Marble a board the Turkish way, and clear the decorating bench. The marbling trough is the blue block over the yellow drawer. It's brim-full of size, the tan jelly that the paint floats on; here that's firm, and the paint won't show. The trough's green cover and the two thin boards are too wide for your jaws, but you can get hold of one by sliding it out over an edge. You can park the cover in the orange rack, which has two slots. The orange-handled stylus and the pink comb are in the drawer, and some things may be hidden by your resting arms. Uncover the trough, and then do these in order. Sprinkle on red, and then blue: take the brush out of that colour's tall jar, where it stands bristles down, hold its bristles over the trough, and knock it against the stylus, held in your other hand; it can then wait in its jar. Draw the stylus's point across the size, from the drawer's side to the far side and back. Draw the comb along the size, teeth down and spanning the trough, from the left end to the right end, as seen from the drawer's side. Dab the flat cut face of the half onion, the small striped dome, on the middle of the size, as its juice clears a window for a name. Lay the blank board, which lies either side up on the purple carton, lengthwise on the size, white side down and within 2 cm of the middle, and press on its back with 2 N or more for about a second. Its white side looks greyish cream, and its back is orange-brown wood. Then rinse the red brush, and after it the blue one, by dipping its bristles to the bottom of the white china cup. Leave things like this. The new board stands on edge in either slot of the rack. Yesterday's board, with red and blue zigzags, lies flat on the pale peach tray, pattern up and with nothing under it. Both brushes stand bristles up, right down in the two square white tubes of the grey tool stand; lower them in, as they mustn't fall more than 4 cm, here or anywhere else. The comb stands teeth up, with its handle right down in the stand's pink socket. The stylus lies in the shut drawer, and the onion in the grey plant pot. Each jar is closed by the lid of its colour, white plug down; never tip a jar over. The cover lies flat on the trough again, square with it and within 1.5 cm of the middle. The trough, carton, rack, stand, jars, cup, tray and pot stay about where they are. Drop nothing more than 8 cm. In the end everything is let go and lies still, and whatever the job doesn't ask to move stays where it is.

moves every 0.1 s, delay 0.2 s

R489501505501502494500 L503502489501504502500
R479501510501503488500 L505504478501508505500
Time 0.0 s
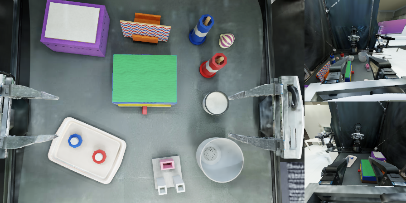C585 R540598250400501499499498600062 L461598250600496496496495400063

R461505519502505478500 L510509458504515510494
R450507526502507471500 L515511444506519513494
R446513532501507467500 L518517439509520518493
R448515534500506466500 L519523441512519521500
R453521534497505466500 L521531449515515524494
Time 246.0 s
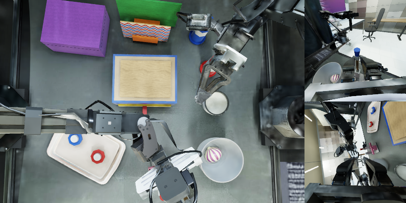C585 R528611259445534423520594527026 L527625198548527416413501451016

hold
L499502500
L500501500
L500504500500500501490
L500508500
L500508499500500502490
L500510500
L499509500500500503490
L500509499
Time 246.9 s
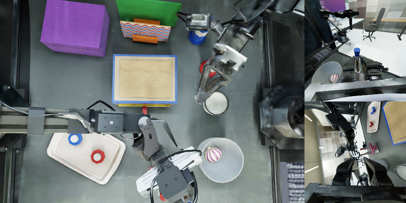C585 R528611259445534423520594527026 L527627198547527416413500451016

L500508500
L499506499
L500504500
L500504500
L500500500
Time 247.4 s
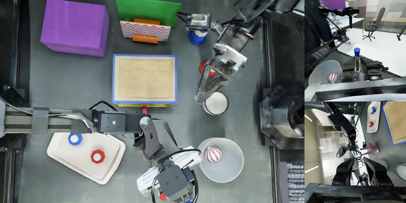C585 R528611259445534423520594527026 L527630198547528416413498451016

L500500500
hold
hold
L499502499
L500504500
L500504500
L499505499
L499506499
L499505499
L499506499
L500500500
L500500500
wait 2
L500498499
hold
L500502500
L500505500499499499490
L500515500
L498522499
L497530500499500499490
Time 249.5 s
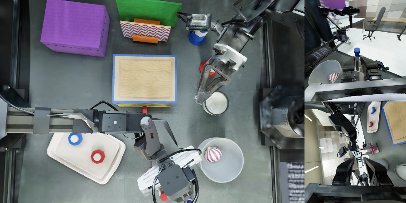C585 R528611259445534423520594527026 L528631198547528416413499451016

L496532500
L495532500
L495531500498500500490
L495526499
L495520500
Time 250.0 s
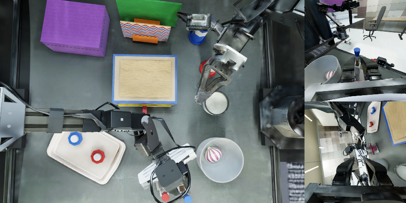C585 R528611259445534423520594527026 L528642198548526416413501450016

L495513499
L496508499
L496505500
L496504499
L496503499
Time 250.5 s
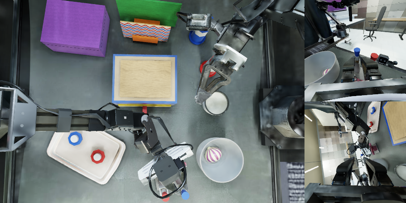C585 R528611259445534423520594527026 L527647198549524416413501450016

L496504499
L496503499500501500519
L497503499500501500519
L498502500500501500515
hold
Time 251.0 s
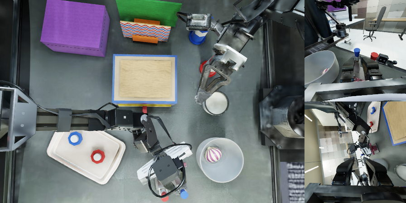C585 R528611259445534423520594527026 L526648198548524416413500450032

L499495503
L498491506
L495482511
L493471515
L495470514
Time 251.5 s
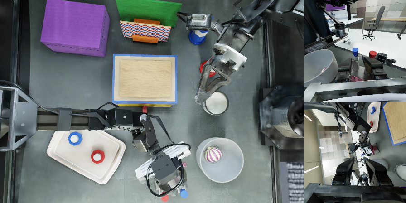C585 R528611259445534423520594527026 L525648199547525415413499451033

L496474511
L498483505
L499488503
L500491501
L501491502
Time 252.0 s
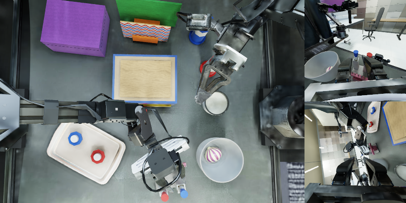C585 R528611259445534423520594527026 L523642203547525415413500451033

L501491502
L501491501
L501493501
L500497500
L500498501
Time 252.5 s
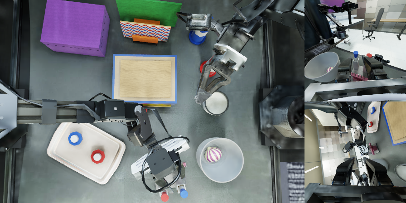C585 R528611259445534423520594527026 L523640203547524415413500451033

hold
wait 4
L494495509501495499500
L488491518502491498500
L482483535505483495505
L477479548506477493505
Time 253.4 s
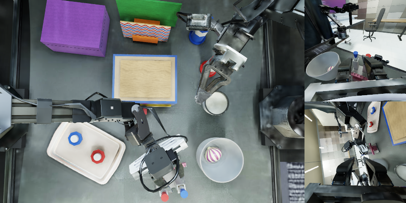C585 R528611259445534423520594527026 L522639205550524417414501448033

L477477557509473491506
L479480561511472492500
L480485562514472493506
L480488564515472494500
L479494563516473497505
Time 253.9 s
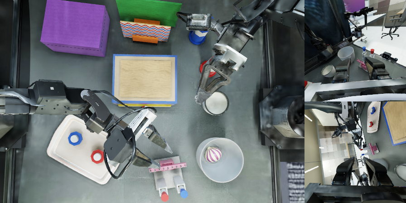C585 R528611259445534423520594527026 L513627227579524444439520423042

L477497563517474500500
L471505560518475505505
L466510559518476509500
L458519549516481515506
L452527541513484519500
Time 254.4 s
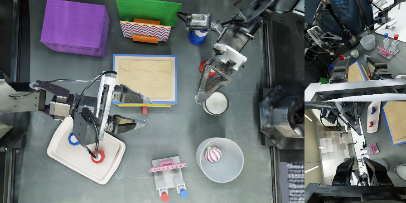C585 R528611259445534423520594527026 L502621255595529487474547416049

L446532531511488522505
L442535524509490524500
L439537517507493525505
L439538514506495526500
L442541500502501527505
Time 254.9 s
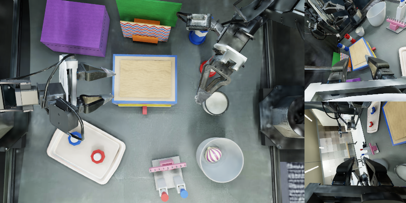C585 R528611259445534423520594527026 L479629271584552515478557421057

L445543488499505528500
L454544469494512528500
L462546456491518527500
L470543444489523526500
L474541439487525526500
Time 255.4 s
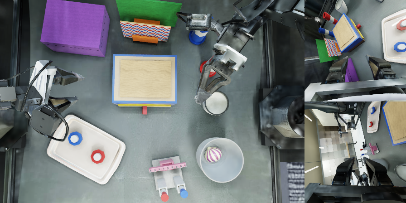C585 R528611259445534423520594527026 L454645266559581509450545426062

L478538436486526526500
L482533436486526526500
L489524447488522521500
L493518458490518517500
L497512476495510510500
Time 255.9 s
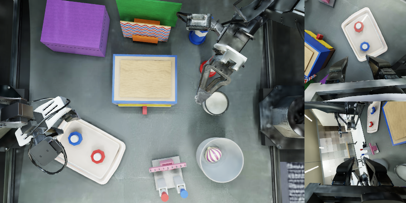C585 R528611259445534423520594527026 L446657243529593479419513443062

L499507488498505506500
L500505495500503503500
L500505497500502503500
L499505498500502503500
L499505497500503503500
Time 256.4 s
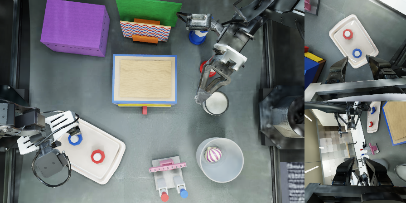C585 R528611259445534423520594527026 L445660235518594470413501452062

L500504498
L500502499
hold
hold
hold
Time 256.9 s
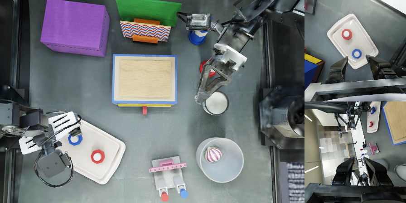C585 R528611259445534423520594527026 L445661234515594470412499453062

hold
R493500503504499503500 L500505499500498500500
R486500506507498506500 L500509499501495500500
R471502513514496512500 L500516498501495501500
R460503515519495517500 L498522498500496501500
R454503517521495519507 L497523498500497502500
R452503518522495519507 L497522499
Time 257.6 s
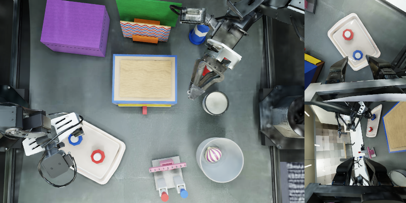C585 R520611263443537427506591541026 L446665234517594471413500450062

R451502519522495520507 L496515498
R451501519523495520500 L495510499
R452501519522495520500 L495505499
R452501518522495519500 L494504500
R460500515518496516500 L494503500
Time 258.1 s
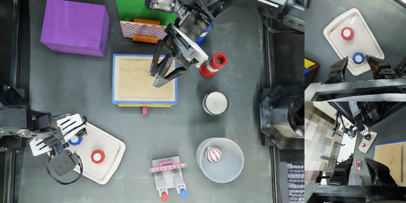C585 R502612271437542435479572567035 L447670233517594471414500449062

R469500510514497512500 L494503501
R483499505508498506500 L495503501500500501460
R491497502503500503500 L497502501500500500460
R496497499 L498501500500500500473
R496497499 L498501500500500500477
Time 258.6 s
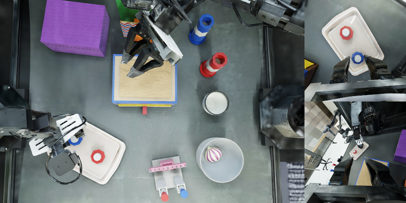C585 R489613277432544441464551579035 L446670233516594471414499449045

R497497498 L499501500500500500477
R497497497 L499501501500500500477
R498498498 L503494500500500499490
L506487499500500498490
L507474501500500496490
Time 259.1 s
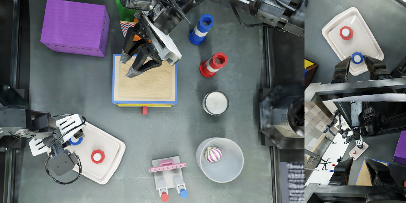C585 R488613277432544441464550579035 L446670233517594471414500449045

L511461502501499494490
L518461515505498486490
L523465526510498479490
L530466537513495471490
L530468543514494469490
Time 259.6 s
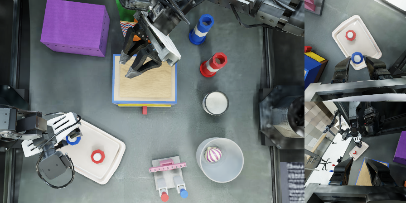C585 R488613276432543441464550579035 L450658237530593476415514449045

L531463545515493467490
L531459546515493466490
L527454543516494466490
L525451543517494467490
L520449543519494469490
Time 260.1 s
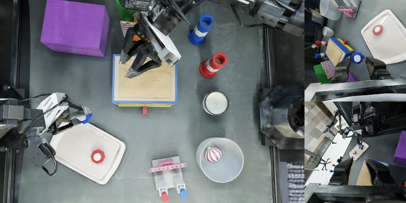C585 R488613276432543441464550579035 L462642255571570499438562452045

L517449544520493470490
L515452542523494471490
L515454538523494472490
L521466520522501475490
L528478504522508478490
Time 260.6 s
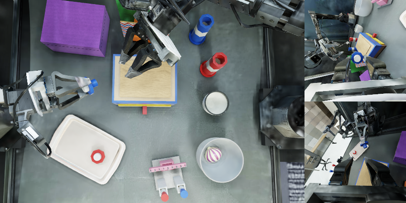C585 R488613276432543441464550579035 L469621272594528521477594476045

L529489489517513483490
L526497484512513488490
L516499489506509493490
L509496496503504496490
L504494501
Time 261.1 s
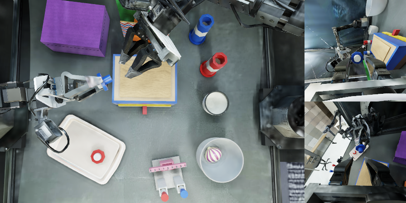C585 R488613276432543441464550579035 L479618268599504509496600501045

L504494503
L503494503
L503494502
L502495502
L501496503
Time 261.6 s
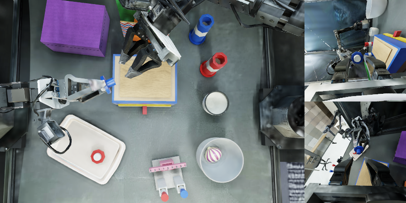C585 R488613276432543441464550579035 L480618268600503508497600502045

L501498502
hold
hold
hold
hold
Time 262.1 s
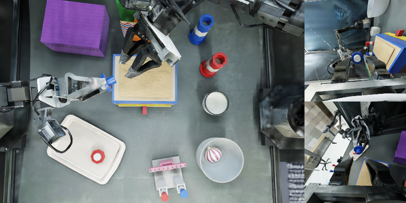C585 R488613276432543441464550579035 L480617269600502509498600502045

R498501499
R496502497
R493505494
R490507491500501500500
R488512490
R486513489
R489514491
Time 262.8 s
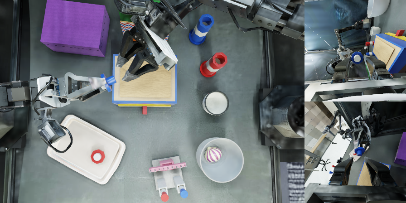C585 R485613274431543442464549579035 L480617269600502509498600502045

R491511493
R494508496
R497506500
R498505501
R498504501
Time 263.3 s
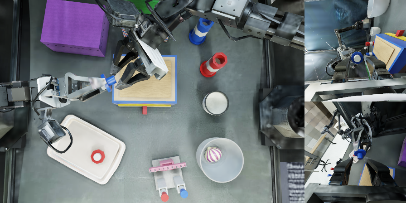C585 R482616271431543442465550579035 L480617269600502509498600502045

R498504501
R498504501
R498503501501501500466
R500502501501501500466
R501500500500500500479
R500501500500500500484
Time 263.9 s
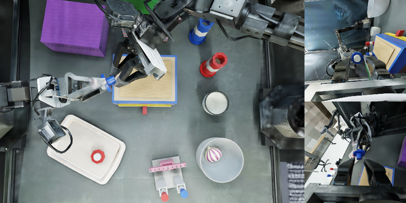C585 R482617271431543442465550579017 L480617269600502509498600502045

R500501500500500500484
R500500499500500500484
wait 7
L500499501500500499517
L499500500500500500517
L500500501500500500514
hold
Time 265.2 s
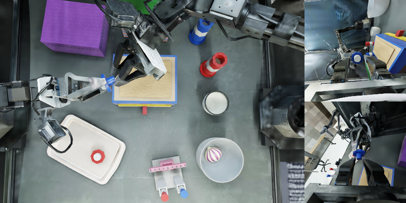C585 R482617271431543443465550580017 L481616269600501509499600502053

L495500500
L490501500
L480501499
L472504500
R509502508503500495490 L474505500
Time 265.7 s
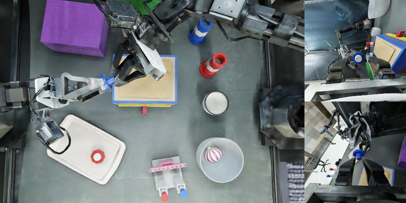C585 R482617271431543443465550580017 L479615268600500508500600502060

R518505514506500489490 L479506501
R532506527511500480490 L488506501
R543504539514500475490 L493506502
R549505545517499472490 L496507502
R551505547518499471490 L497506501
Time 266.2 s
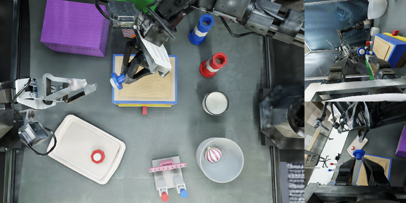C585 R491621276444563446476550583017 L471615268600500508500600503060

R551506546518499470490 L497506502
R551507546518500469490 L497505502
R551510546518500468490 L498504502
R552511546517500468490 L499503501
R552511546516500468490 L499502500
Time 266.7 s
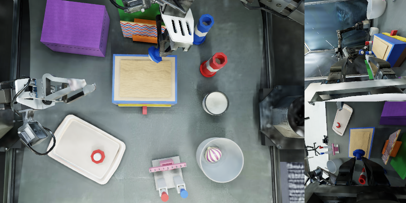C585 R512624292477590462493537593017 L471616268600501509499600502060

R552510547517500468490
R552511547517501467490
R552510546517501467490
R545510541515501472490
R539512536513501476490
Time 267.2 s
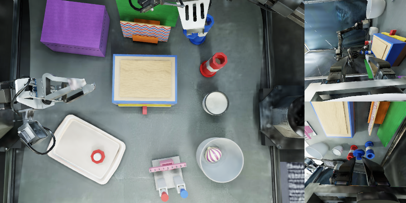C585 R534629309525596485504515599017 L470616268600501509498600502060

R525512524508501484490
R515513513504501491490
R507508507502500496490
R504506505
R504503505
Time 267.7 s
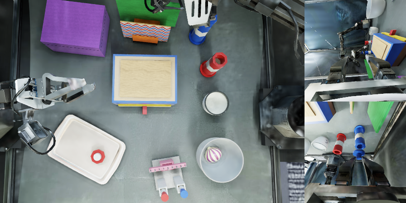C585 R545633319548588496507501600017 L470616268600501509498600502060

R503503504
R503502504
R503502504
R502502503
R502500503
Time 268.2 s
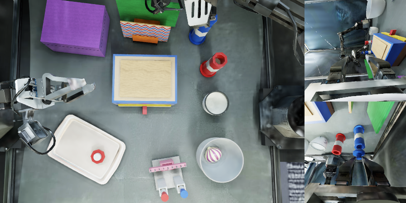C585 R546634319549587497506500600017 L470616268600501509498600502060

R501501502
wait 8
R499501500
R499501500
R499504500
R498506500
R498506500
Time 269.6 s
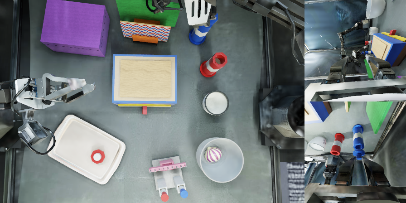C585 R546635320550587497507500600017 L470616268600501509498600502060

R500505500
R500503499
R500502499
hold
hold
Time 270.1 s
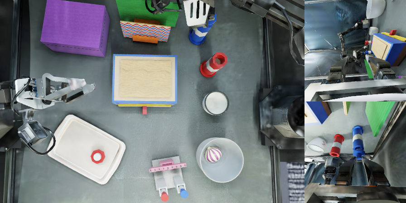C585 R546637321549587497507499600017 L470616268600501509498600502060

hold
R500502499
R500502499
R499504499
R499505499499500500490
R500506499498500499490
R500506500
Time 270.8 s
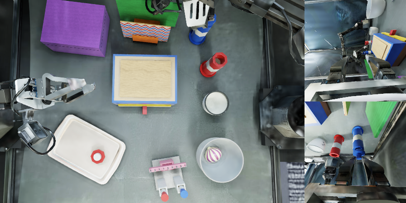C585 R546638320550587497507499600017 L470616268600501509498600502060

R500506499499500498490
R500505499
R500505500499499499490
R500504500
R500503500
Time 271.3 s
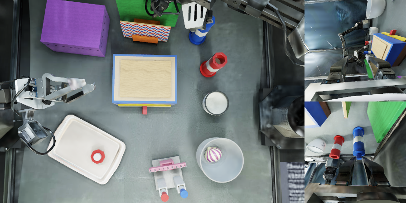C585 R546640320551586495507501600017 L470616268600501509498600502060

R500500500500500500490
R500500500
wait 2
R500500500500500500520 L507497503497498502500
R501501500500500500520 L514492506494496504500
R500501500500500500516 L525499506488494510500
L532509504482493516500
L530525493479495522500
L525537485479497526500
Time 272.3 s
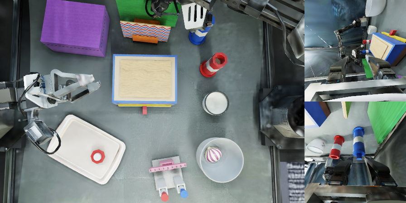C585 R546641320551586495507501600035 L477618270598515515487599490060

R498495500 L517542472479500527500
R497491501 L511542464479501528500
R493482501 L504540457479502528500
R491476501 L499537454480501528500
R491477501 L491534452482501529500
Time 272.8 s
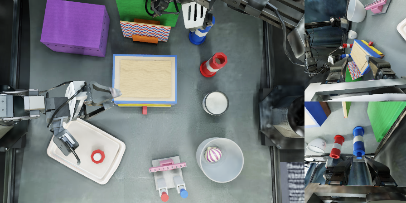C585 R545639320551586495508501600035 L483635260584554506452580464060

R492481500 L486531451485502529500
R495489499 L479528450487504529500
R496493499 L475524449486504529500
R497496500 L469521449487504528500
R497498500 L466520450488504528500
